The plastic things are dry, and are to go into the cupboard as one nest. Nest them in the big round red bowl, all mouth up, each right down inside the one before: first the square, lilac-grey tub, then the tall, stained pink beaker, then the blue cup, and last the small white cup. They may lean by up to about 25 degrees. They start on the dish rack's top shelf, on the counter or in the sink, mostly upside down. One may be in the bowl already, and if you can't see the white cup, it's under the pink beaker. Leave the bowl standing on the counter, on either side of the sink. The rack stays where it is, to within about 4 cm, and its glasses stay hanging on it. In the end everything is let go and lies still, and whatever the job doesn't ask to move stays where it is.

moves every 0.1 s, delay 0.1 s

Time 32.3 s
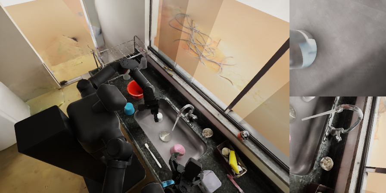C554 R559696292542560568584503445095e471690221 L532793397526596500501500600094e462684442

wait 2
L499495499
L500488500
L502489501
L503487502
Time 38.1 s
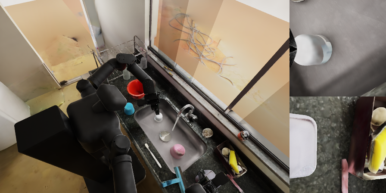C554 R605760272551581528550499413094e502673227 L531776397526596500501500600000e458677445

R499502498500500500460
R499502498500500501460
R499498499
R499494499
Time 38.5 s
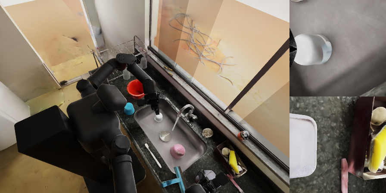C554 R605760272551581528550499413094e501673227 L531776397526596500501500600000e458677445

R500491500
R502490501
R502490502
R502490503
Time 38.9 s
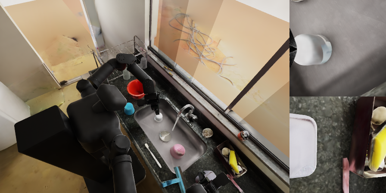C554 R605758271550582527550499413094e501672227 L531776397526596500501500600000e458678445

R502490503
R502490502
R503491502
R503491502
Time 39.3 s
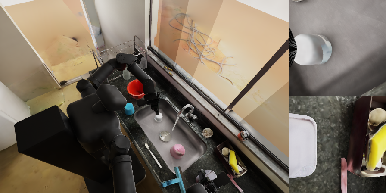C554 R604756271550582528550499413094e501672227 L531776397526596500501500600000e458678445

R502491502
R502491502
R502492502
R502492502
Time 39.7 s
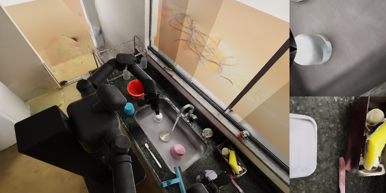C554 R605754271550582528550499413094e500671227 L531776397526596500501500600000e458678445

R502491502
R502491502
R502491502 Le498505502
R502492502 Le498505502
